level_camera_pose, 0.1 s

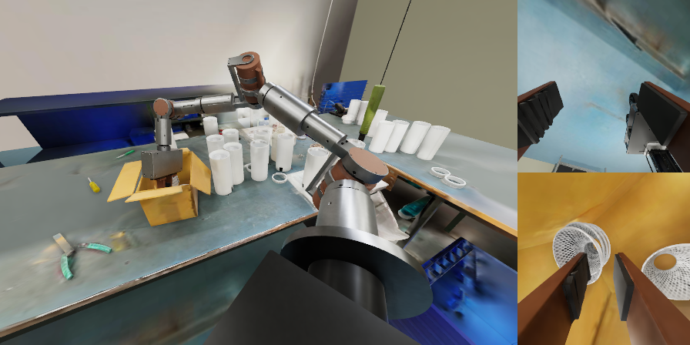R -340 418 488, -9 92 -37, 22 38 90, 22. L -675 561 -150, -2 100 0, 58 1 81, 72. Base. Head -55 34. Camera 514, 0 57 82, 100 0 0
R415605372491592463522538590022 L331640212498600500558501581072 B500500500 E500500

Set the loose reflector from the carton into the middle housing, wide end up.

E501500
